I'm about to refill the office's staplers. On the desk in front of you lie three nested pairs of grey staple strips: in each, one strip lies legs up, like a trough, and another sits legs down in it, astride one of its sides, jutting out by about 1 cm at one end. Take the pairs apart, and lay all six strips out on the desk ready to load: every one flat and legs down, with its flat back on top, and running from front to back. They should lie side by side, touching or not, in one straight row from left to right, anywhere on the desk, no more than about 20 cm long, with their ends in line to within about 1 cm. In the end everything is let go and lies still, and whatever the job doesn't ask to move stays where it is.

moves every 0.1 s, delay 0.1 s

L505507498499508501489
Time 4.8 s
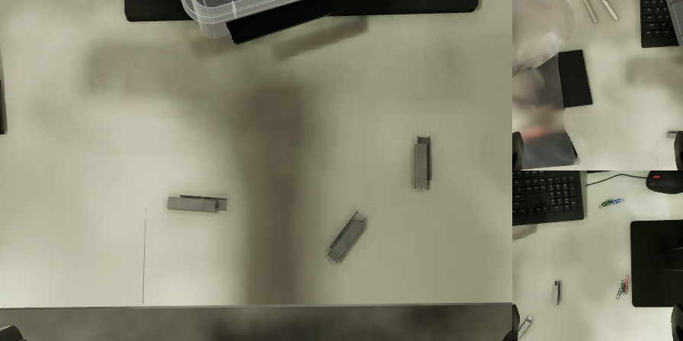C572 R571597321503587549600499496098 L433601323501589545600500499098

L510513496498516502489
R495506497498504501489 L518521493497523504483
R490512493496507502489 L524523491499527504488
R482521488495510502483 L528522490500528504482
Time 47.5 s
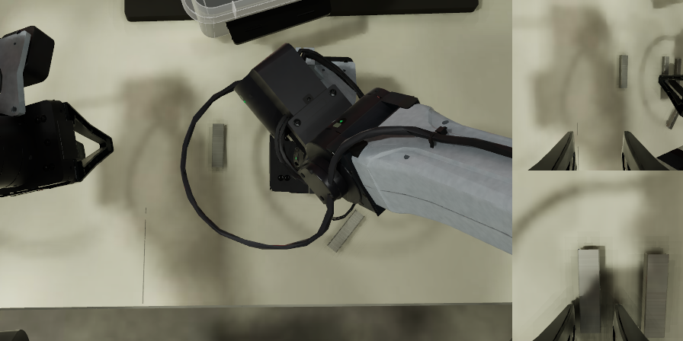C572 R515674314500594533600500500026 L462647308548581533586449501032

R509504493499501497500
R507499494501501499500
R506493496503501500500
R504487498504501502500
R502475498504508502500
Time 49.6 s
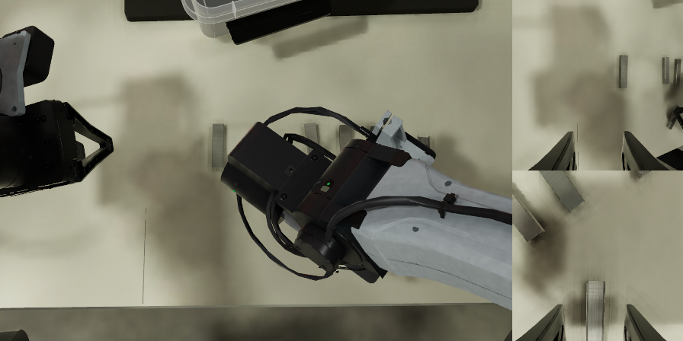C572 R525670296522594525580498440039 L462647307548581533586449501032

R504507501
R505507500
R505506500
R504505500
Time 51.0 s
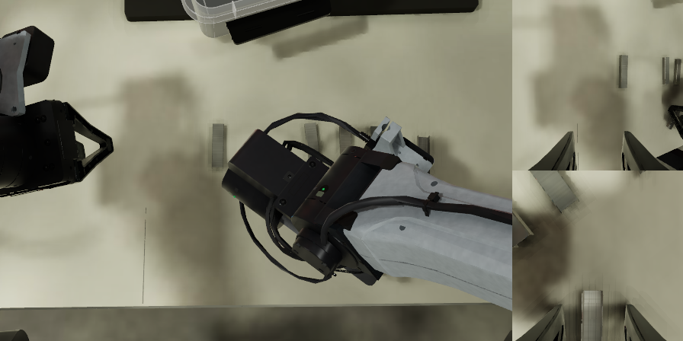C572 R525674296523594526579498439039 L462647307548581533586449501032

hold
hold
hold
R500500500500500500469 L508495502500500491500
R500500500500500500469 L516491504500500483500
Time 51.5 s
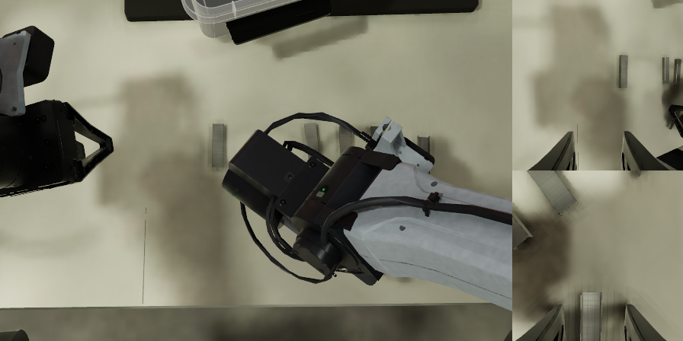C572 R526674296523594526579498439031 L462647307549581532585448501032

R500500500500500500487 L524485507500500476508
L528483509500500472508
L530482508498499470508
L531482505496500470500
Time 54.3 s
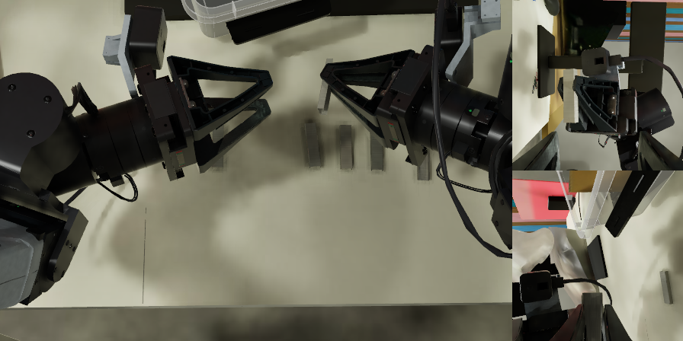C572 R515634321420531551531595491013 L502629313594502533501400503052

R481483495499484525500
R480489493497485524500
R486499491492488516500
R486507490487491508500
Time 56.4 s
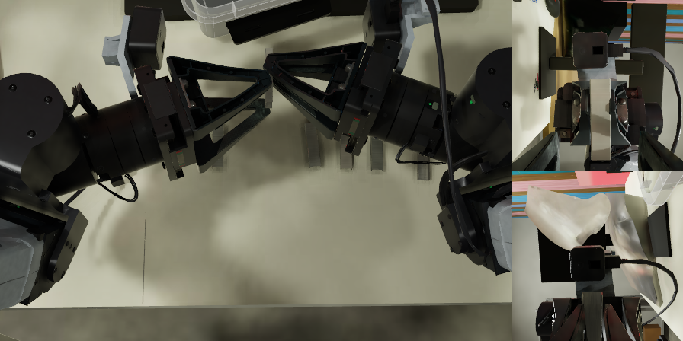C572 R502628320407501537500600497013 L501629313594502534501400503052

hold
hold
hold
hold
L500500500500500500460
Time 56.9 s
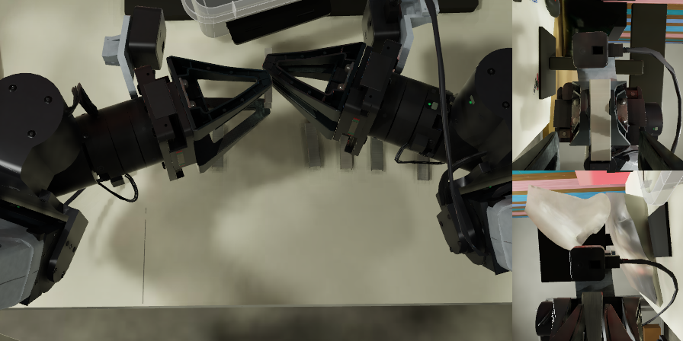C572 R502628320407501537500600497013 L501629313594502534501400503052

L500500500500500500460
L500500500500500500478
L500501500500500500495
hold
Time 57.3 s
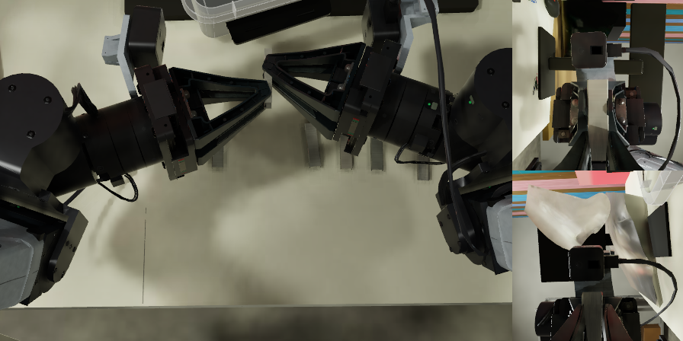C572 R501628320407501536500600497013 L501629313594502534501400502013

hold
R500498500500500500523 L500501500499500500505
R500498500500500500523
R500498500500500500513
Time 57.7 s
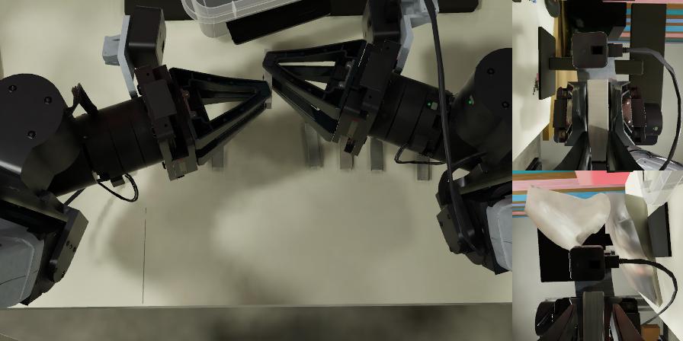C572 R501628320407501537501600498029 L501629313594502534501400502013

hold
hold
R500498500
R506497500 L494499500
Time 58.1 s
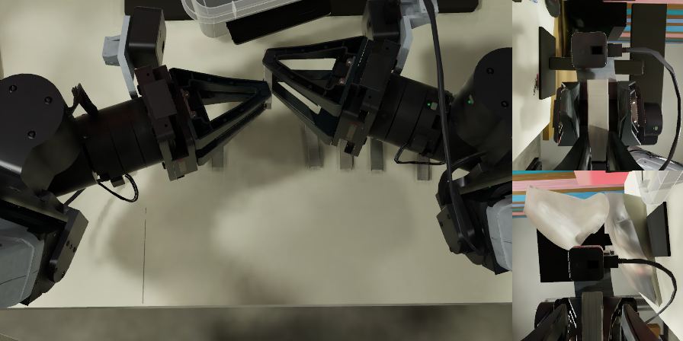C572 R501629320407502537501600497035 L501629313594502534501400502013

R512497500 L488499500
R521501500501501492500 L484504499500501508500
R527507500500501484500 L482506499501501516500
R529503499507499479500 L487499500510503520500
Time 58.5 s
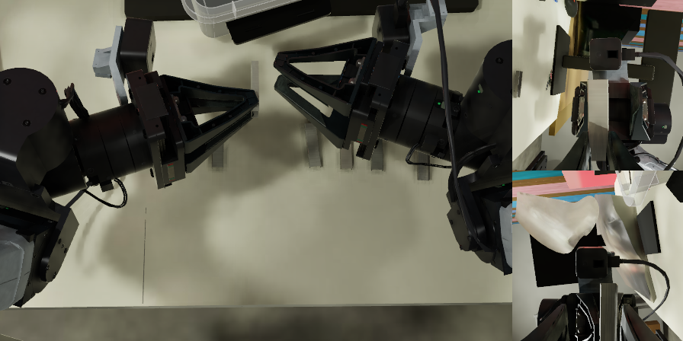C572 R505632319408511537506599487035 L498636312593513534508402516013

R527498501515497477500 L493489507520504521500
R526503503517496476500 L497493510521505522500
R526507504518496475500 L499499513519503524500
R527510507517496474500 L500502515518502525500
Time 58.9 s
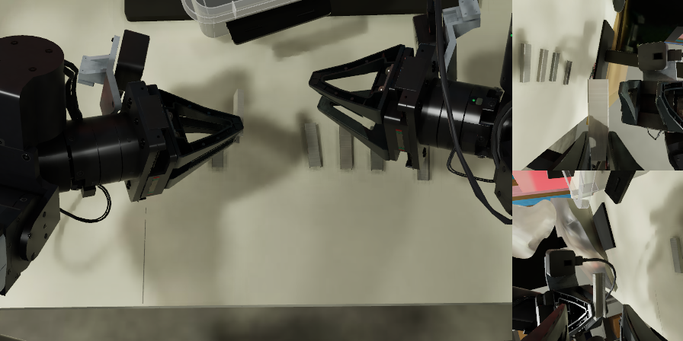C572 R514636317412535533530594482035 L495642310589535528532407517013

R528513509515497473500 L502504515517502526500
R529516510514498472505 L502507516515501526500
R530521510511499471505 L501510516512500527500
R531525509507500471500 L501510517511500527500
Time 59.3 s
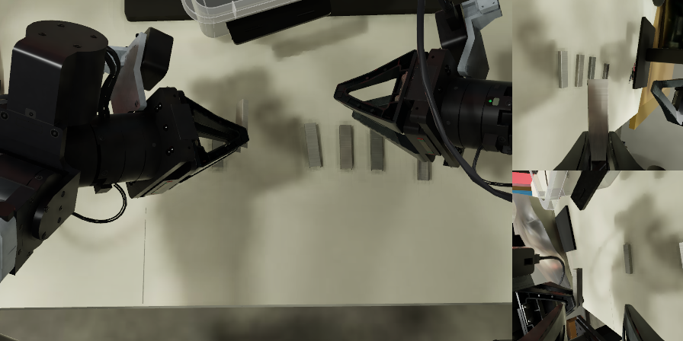C572 R521640316422554533554584491039 L496647310578556527556418508013

R531527509505501470500 L501510518510499527500
R532528509503501470500 L501510518510499527500
R532529507502502470500 L500511518509498527500
R532530506501502470500 L500511518509498527500
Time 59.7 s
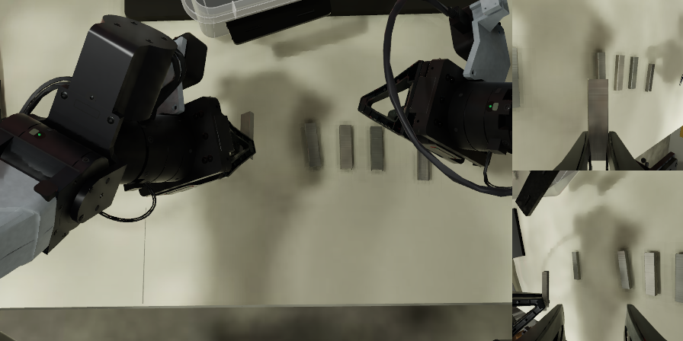C572 R529647317440572535575566494040 L497655310561575526577437504013

R530530504500502470500 L500511518508498527500
R530531503499502470500 L500510517508498527500
R531532502498503470500 L501509518508498527500
R531533501498503470500 L501509518509498526500
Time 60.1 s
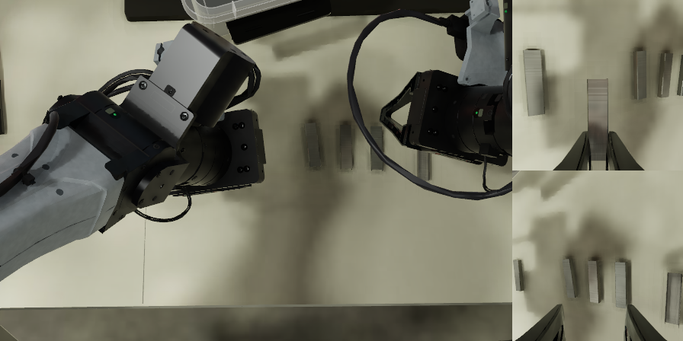C572 R536654318462585536591542495040 L498663310537589525592462501013

R530535499497503470500 L501509518509497525500
R524528498497503478500 L500502517508496517500
R522530495496504477500 L500502516508496517500
R519529495497504477500 L501503515507497518500
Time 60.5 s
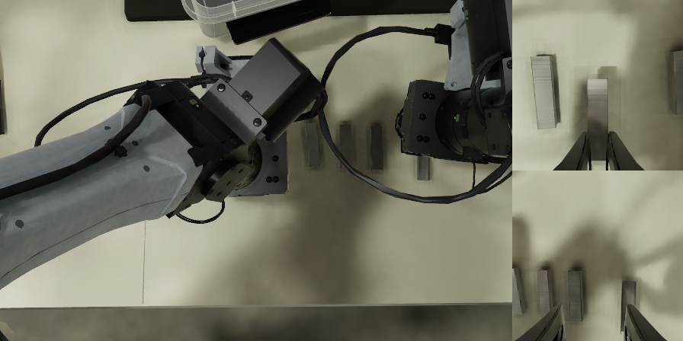C572 R541661319484592536598519495040 L498669311514595527599486498013

R516527494497504480500 L503502514506497515500
R516525493497505487500 L502501514506497509500
R514523494497506492500 L502498514507497503500
R511523493497505495500 L503499511506497501500
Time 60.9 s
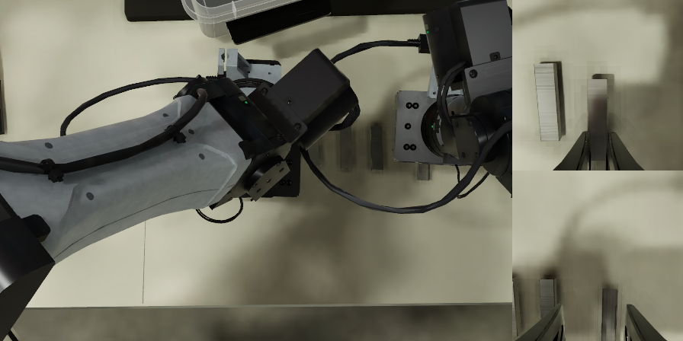C572 R543665319498593536600503496040 L497672312500596529600501498013

R509521491496504497500 L504498509505498500500
R507519491496504497500 L503500507504498500507
R506520492496504498500 L502501507503498500500
R506520492496504498500 L501503506503498501500
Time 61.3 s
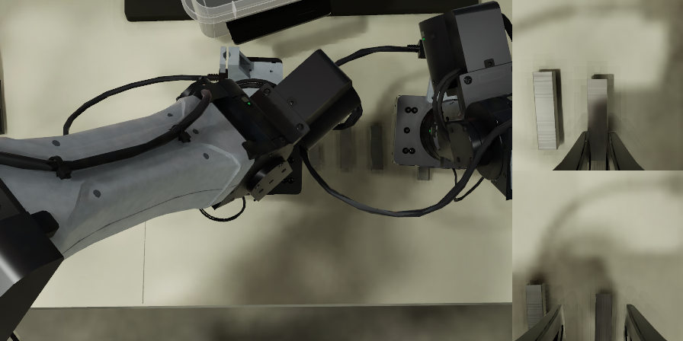C572 R544668320500593536600501496040 L498673313500595531600501498013

R507519490496504498500 L500503505502498501500
R506518490496504498500 L499502504502498501500
R506516491497503498500 L499502504
R506514491497503498500 L499502504
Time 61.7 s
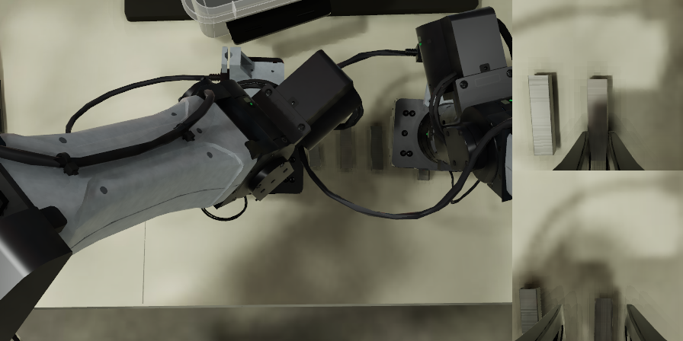C572 R544670320501593536600501495040 L498673313500595531600500498013

R506513491496503498500 L499502503
R506512492496503498500 L499501503
R506512492496503498500 L499501503
R506511492497503498500 L499501502
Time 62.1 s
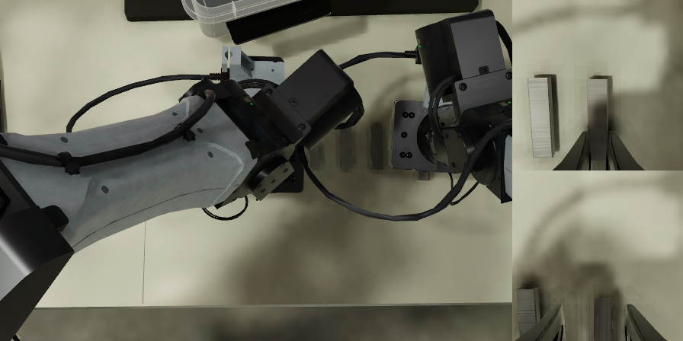C572 R544671319501593536600501495040 L498674314500595532600501499013

R506510493497503498500
R504506496498503499500
R502503499
hold
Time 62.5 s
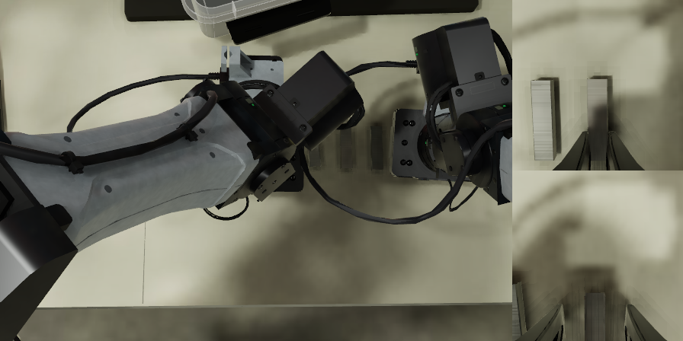C572 R545673317503594533600499493040 L498674314499594533600501500014

hold
hold
R500500500500500500469 L500500500500500500514
R500500500500500500469 L500500500500500500513
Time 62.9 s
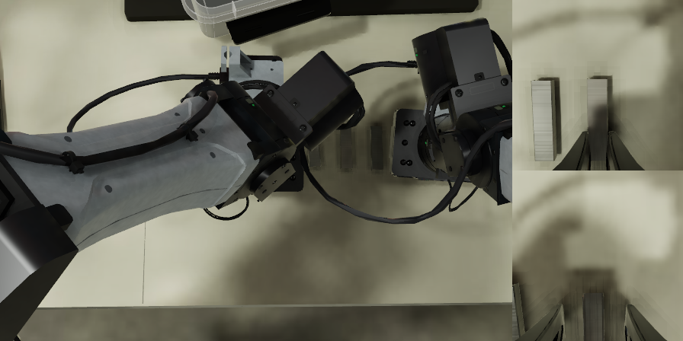C572 R546674317503594533600499492032 L498674314499594533600502500016

R500500500500500500486 L501499500500500500508
L501498500
L501498500
L501498500
R500500500500500500505 L503491502502501497500
L505484504504501495500
R499493503503500501500 L506478505505501494500
R499487505506500502500 L507473505506501492500
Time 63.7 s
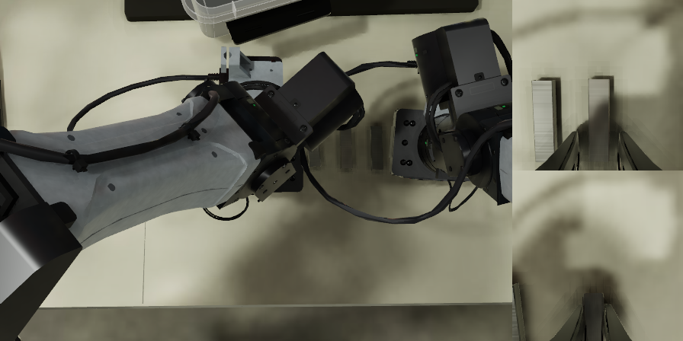C572 R546674317503594533600499492013 L498673314499594533600501500026

R498481507508500502500 L504473505504500486500
R497476509510499503500 L500474504502500481500
R495472509508499510500 L498477500500501477500
R493469507505499517500 L496479498498502476500
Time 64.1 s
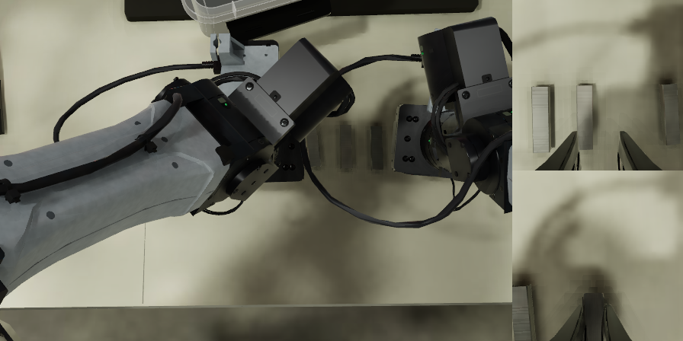C572 R545670319502592538600502492013 L499666316512592538599487501026

R486469504502498523500 L498478496498504475505
R477466505502495527500 L498476496498504474505
R471461508504493529500 L498474496499505473508
R470458509505493531500 L499474495499505473506
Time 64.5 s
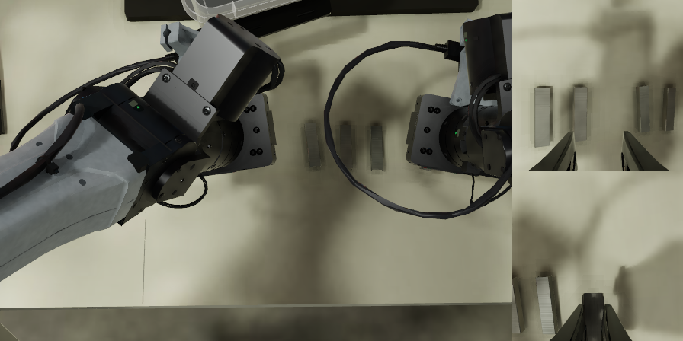C572 R544665318486592537597520488013 L497660317534586537593463503032

R469457509505493531500 L499474494499505473508
R468456508505493531500 L500474494499506472506
R467455507505494531500 L499473494500506472508
R468454507505495532500 L500472493500506472506
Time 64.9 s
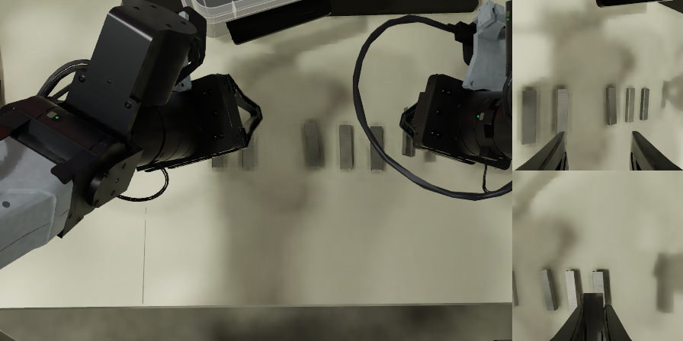C572 R538658319461584537589545491013 L495653318555575538579439504043

R469453506505496532500 L500472491499506472508
R469452507506496532500 L500471491499506471505
R469451506506496532500 L500471491499505471500
R469453503504496532500 L500471489498505471500
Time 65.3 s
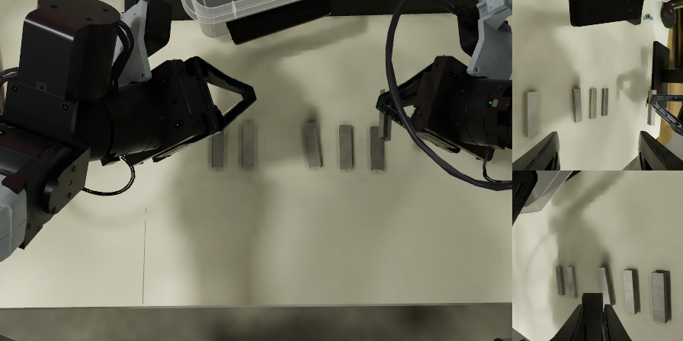C572 R530650321439569539573568493013 L494645319573556538560420502052

R470457499502495532500 L499471488497506471500
R471462494499495532500 L498471488497506471500
R471466490497495532500 L499472487496506471500
R470467488496494532500 L500474485494506472500
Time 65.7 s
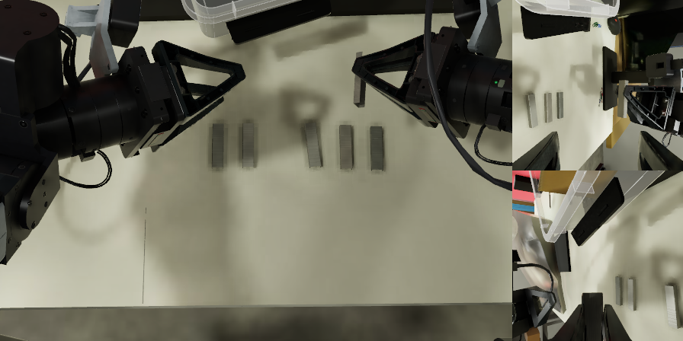C572 R523639326422545543550586500013 L493636320587531539535406497052

R469470485493493531500 L504481483491506473500
R468473483490492531500 L508488483488506474500
R470482483487492530500 L512500484484505482500
R473495484483492528500 L515509486482504491500
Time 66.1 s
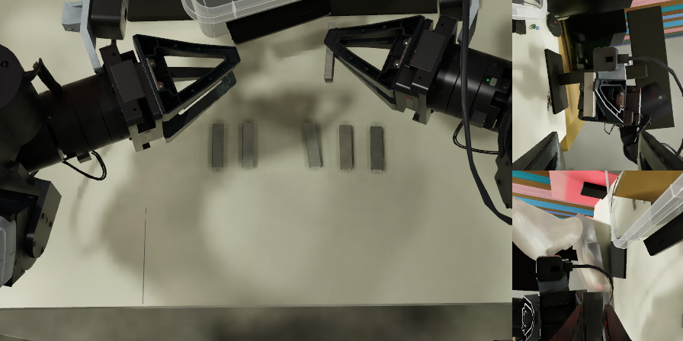C572 R514627326411514544522597514013 L495626318593502536506401490052

R482505486479494519500 L512506489488502496500
R485510489479495511500 L508501494496500498500
R487503492488497505500 L506501497
R486500494494498502500 L506501497
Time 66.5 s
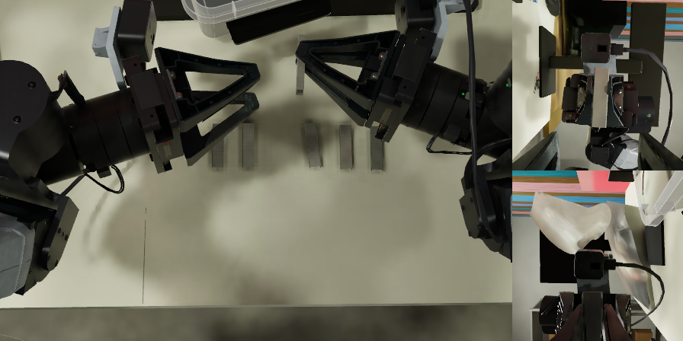C572 R508628322407501538502600502013 L499628314595502532501400503052

R491500497 L503501498
R493500498 L502501498
R492499497 L502501497
R491499496 L503501496
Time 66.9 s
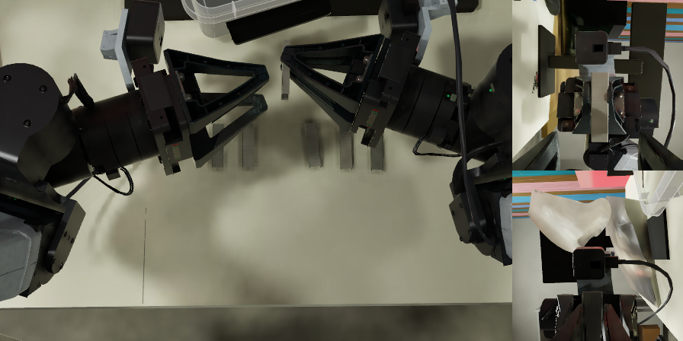C572 R505628321407501537501600498013 L501628314595502532501400504052

R491499496 L502501497
R492499497 L501501498
R494499498 L500501498
R497499498 L499500498
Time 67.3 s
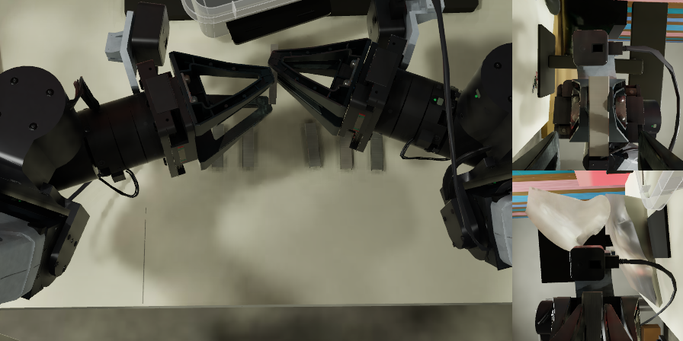C572 R502628321407502537501600497013 L502629314595502533501400504052

R498499498 L499500498
R498499498 L499500497
R498498498 L499500498
R498498498
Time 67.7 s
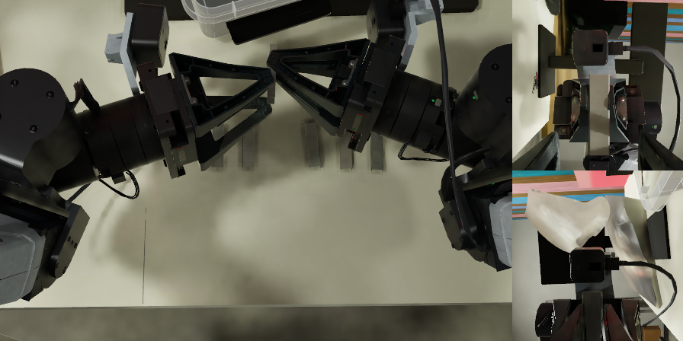C572 R502628321407502537501600497013 L502629314594502533501400504052

R498498498 L500498499
R499498498
R499498499
R500498499
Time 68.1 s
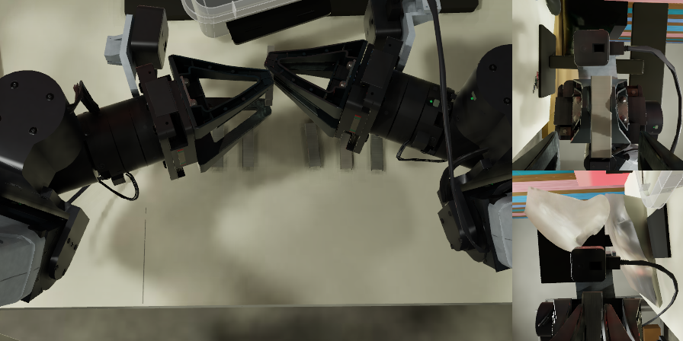C572 R502629320407502537501600497013 L502629313594502533501400504052

R500498499
R500497500
R500497499
R500498500
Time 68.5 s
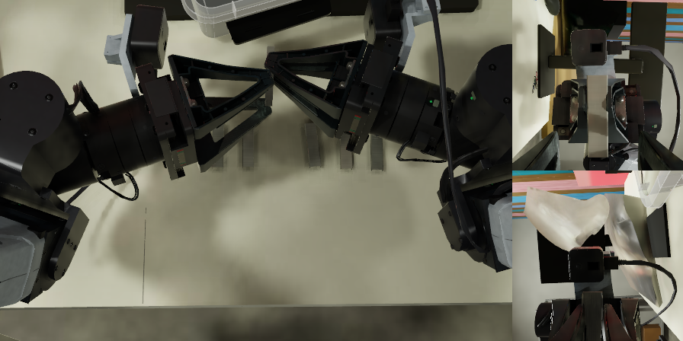C572 R502629320407502537501600497013 L502629313594502533501400503052

hold
hold
hold
L500500500500500500460
L500500500500500500460
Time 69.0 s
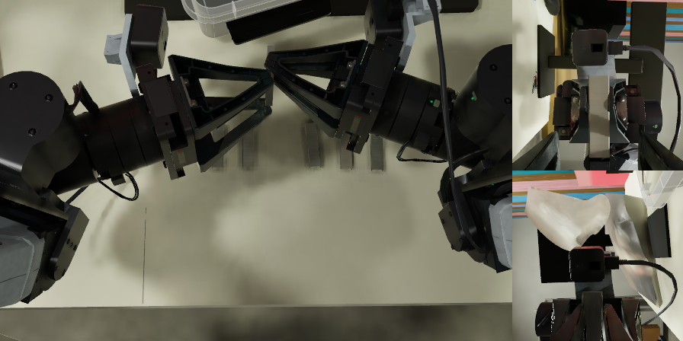C572 R502628320407502537501600497013 L502629313594502533501400503042

L500500500500500500478
L500501500500500500495
hold
hold
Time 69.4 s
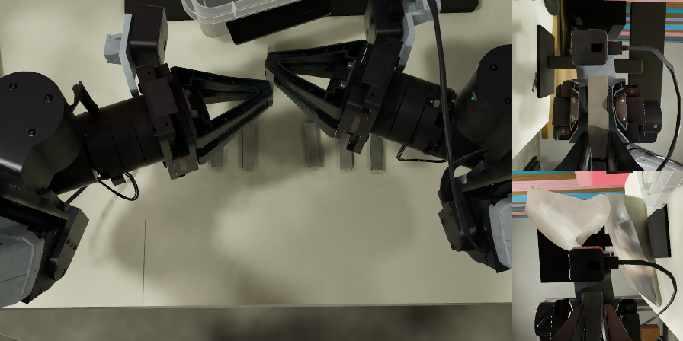C572 R502628320407502537501600498013 L502628313594501533501400503013

R500499501501500500523 L500501500500500500505
R500499501500500500523
R500500501500500500513
hold
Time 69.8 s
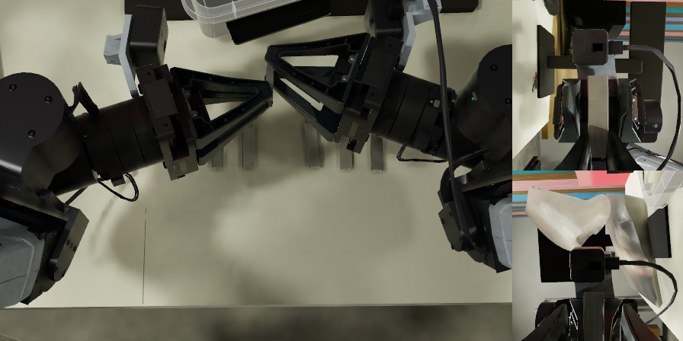C572 R502628320407502537501600498035 L502628313594501533501400502013

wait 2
R506500501 L494501501
R512500501 L488501501
R520500500500500493513 L485506500499500508500
R526501498500499485513 L483511499500500516500
R529489496508498481519 L490505499507502521500
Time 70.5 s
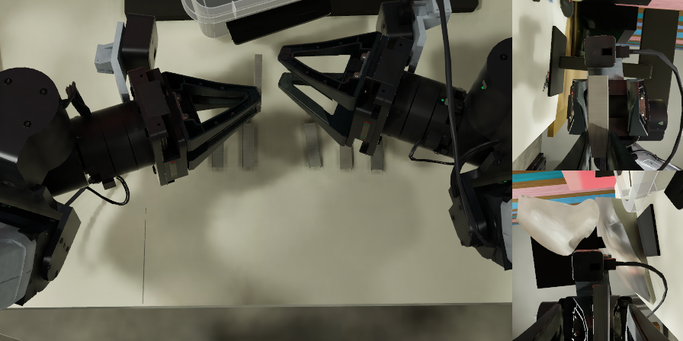C572 R506633321408511537506599487045 L499635313593511534507401513013

R528477499518495479513 L498495506516504521500
R528479500520494478519 L503496510518504522500
R529483502520493477513 L505501511517503524500
R529484503520493476519 L507503511515503525500
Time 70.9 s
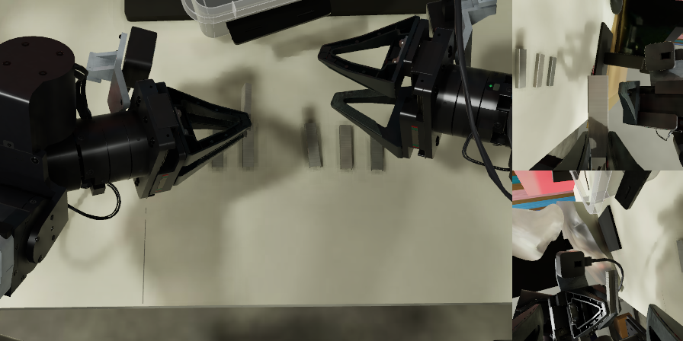C572 R516632319412533534528594480070 L497642311589535529532406515013

R530486505520493475513 L507504514514501525500
R532491507518494474519 L506506515513500525500
R533497508514496473513 L505511515510499526500
R534500508511496472506 L505512515508499526500
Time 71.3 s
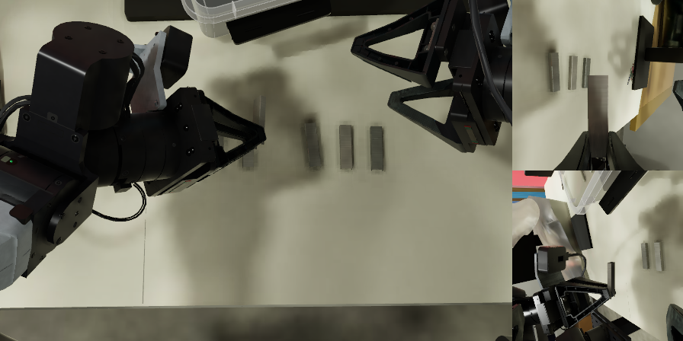C572 R525628318420550532550586490095 L500647310578556528557418506013

R536500507509497472500 L505511516508498526500
R537501507507497472500 L505511515507498526500
R538502505505498472500 L505511515507497526500
R538503504504498472500 L505511516507497526500
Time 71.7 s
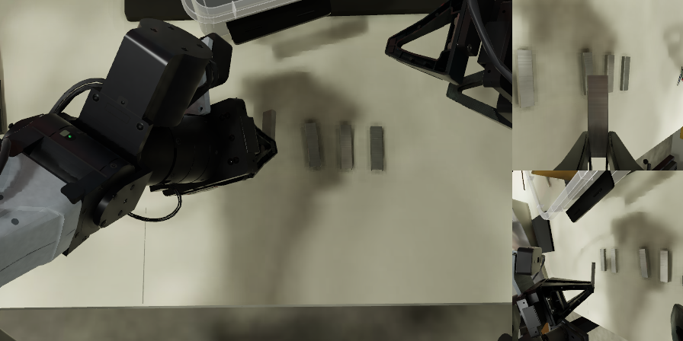C572 R535627319435568533571570496097 L503655310560575527578437502013

R539503503503499472500 L504511516507497526500
R536503503502500472500 L504511516506497526500
R534502502501500472500 L504511515506497526500
R525503501500500480500 L506509516507496525500
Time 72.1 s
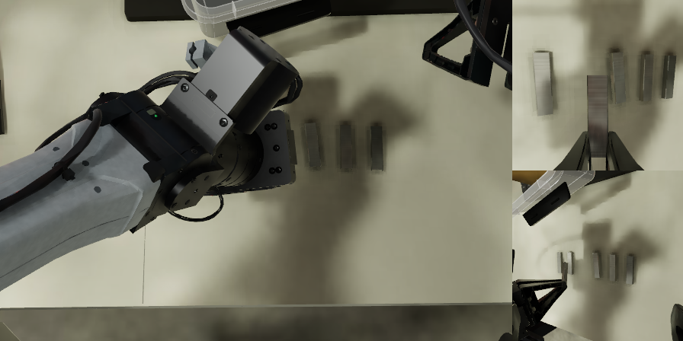C572 R545627319454582535587549499097 L505662310536589527593463499013

R516503500499501488500 L508507517507496524500
R508503499498500494500 L508506518507495523500
R504501499498500497500 L507507518508495522500
R502500499 L501510513506495515500
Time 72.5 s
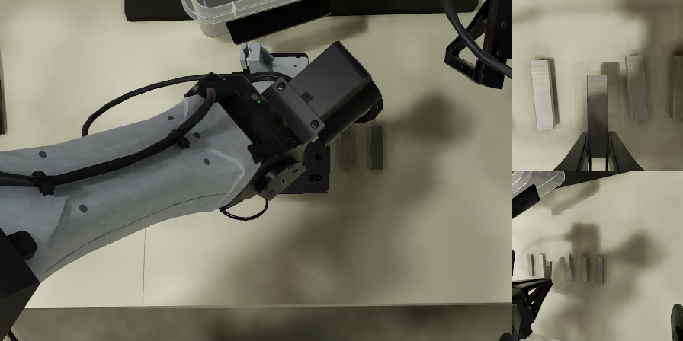C572 R550627320465587535593537499098 L507668311511595528599490496013

L495512509505496509500
L494508507503496504507
L496507506503496502500
L496507503501496502500
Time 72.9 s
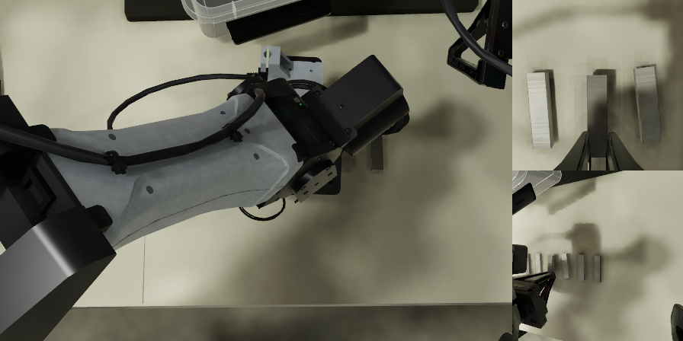C572 R550627319466588534593536499098 L507672313501595532600500497013

L495507501501497502500
L495505501500497502500
L495504501500497502500
L496503501500497502500
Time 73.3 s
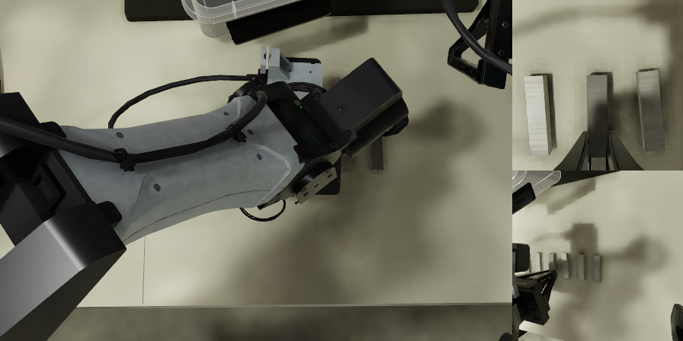C572 R551627319467588534593536499098 L507673313501595533600500497013

L496502501501497502500
L496502501500497502514
L497502501500498501514
L498501500500498501508
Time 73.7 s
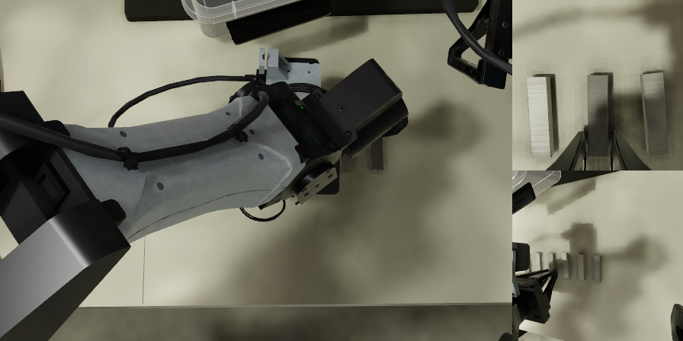C572 R550627319467588534593536499098 L507674314500594533600501499022

hold
hold
hold
L503492502502501498500
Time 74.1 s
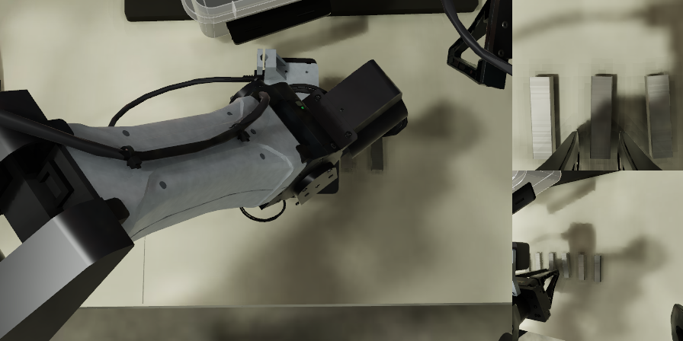C572 R550627319466588534593536499098 L506674314499594533600501500026

L505485503503501496500
L506479504504501494500
L507474505505501493500
L498467505504501494500
L488465505502500497500
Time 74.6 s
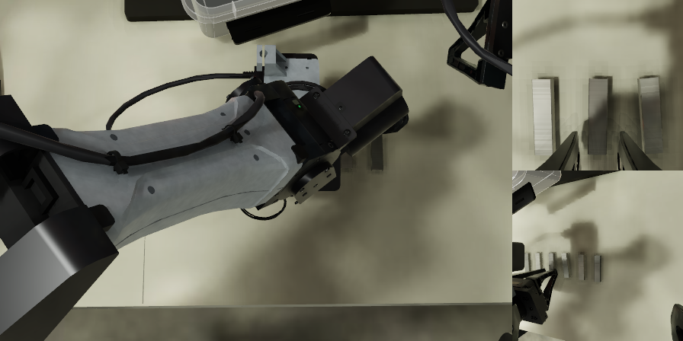C572 R550627319466588534593536499098 L507671314501594535600499500026

L476466506
L469468509501501497500
L465472508501502498500
L462478503499503499514
